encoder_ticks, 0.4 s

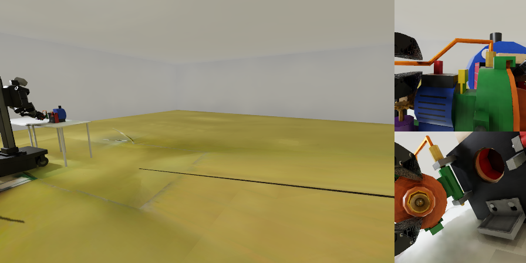R joints 16 -42 43 -114 -130 -3 10, 312 -10 126, 69 68 -26, -47 14 -87, 61. L joints -27 48 -98 -119 -11 66 64, 376 130 170, 98 -22 1, 0 -2 -100, 19. Camera -1644 -3842 562, 90 38 -21, 39 -92 0
2235,1574,2539,755,565,2009,2156,61,1739,2591,929,695,1925,2798,2778,19

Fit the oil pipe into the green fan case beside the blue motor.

2254,1556,2533,739,565,2004,2162,61,1754,2598,926,686,1921,2801,2796,20
